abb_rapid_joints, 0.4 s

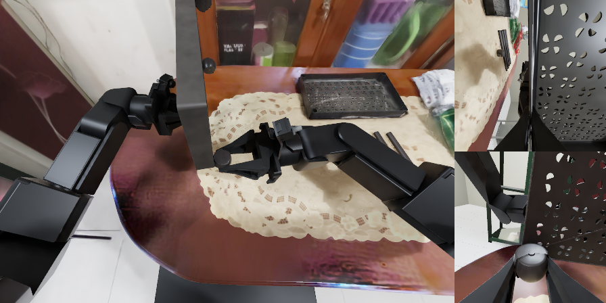R joints -27 30 49 -100 -35 53 -1, 392 35 155, -17 99 0, 98 17 12, 32. L joints 20 -27 -21 90 121 10 -76, 507 92 152, -8 -100 -1, 0 -1 100, 2. Torso joints 120. Base. Camera 220 25 487, 50 1 -87, 1 -100 -1
T_ROB_R: MoveAbsJ [-26.9,29.6,49.0,-99.6,-34.6,52.9,-0.6], vmax, fine, tool0;
T_ROB_R: g_MoveTo 32.1;
T_ROB_L: MoveAbsJ [20.2,-26.7,-20.7,90.2,121.2,10.3,-75.9], vmax, fine, tool0;
T_ROB_L: g_MoveTo 1.7;
Set_torso [120.0];
Set_base [0.0,0.0,0.0];

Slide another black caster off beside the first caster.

T_ROB_R: MoveAbsJ [-31.8,30.9,54.7,-94.1,-50.8,56.8,5.9], vmax, fine, tool0;
T_ROB_R: g_MoveTo 0.0;
T_ROB_L: MoveAbsJ [20.5,-26.7,-20.4,90.1,121.1,10.3,-75.8], vmax, fine, tool0;
T_ROB_L: g_MoveTo 0.0;
